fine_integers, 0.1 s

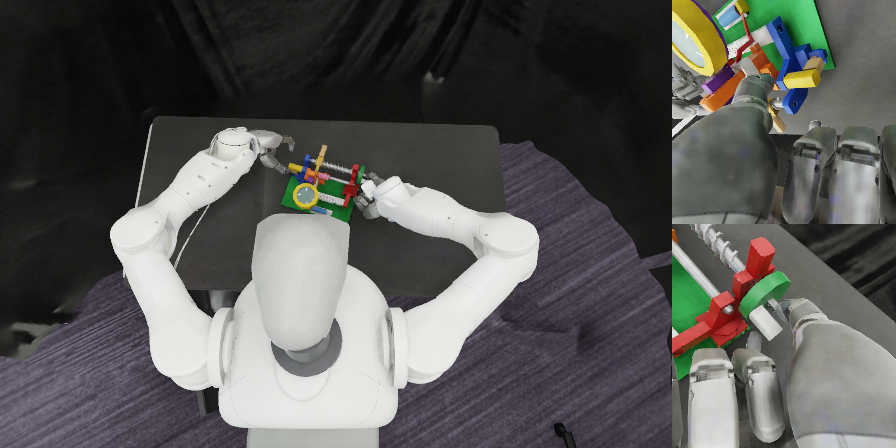R 485 -163 76, 84 40 -38, 47 -15 87, 34, tips -40 -78 197, -38 -119 196, -17 -77 100, 3 -78 93, 23 -84 83. L 547 84 112, -16 -34 -93, 99 -11 -13, 65, tips -52 59 201, -51 136 201, -20 75 101, 1 77 96, 18 80 85. Camera -9 -42 1240, 30 -2 -95, -2 -100 1
48543,-16291,7570,15491,17079,14347,3382,-4010,-7792,19746,-3755,-11939,19648,-1723,-7734,9982,273,-7841,9319,2263,-8373,8338,54675,8394,11179,21708,19925,-5294,6541,-5245,5899,20116,-5150,13583,20118,-1966,7496,10055,76,7703,9564,1808,8029,8539

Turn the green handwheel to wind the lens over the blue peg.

48554,-16280,7587,15469,17083,14373,0,-3535,-8758,19281,-3435,-10894,19294,-1723,-7734,9981,272,-7841,9318,2263,-8373,8338,54670,8401,11174,21729,19906,-5294,6761,-5225,5959,20115,-5140,13559,20119,-1965,7493,10058,82,7694,9573,1801,8042,8529
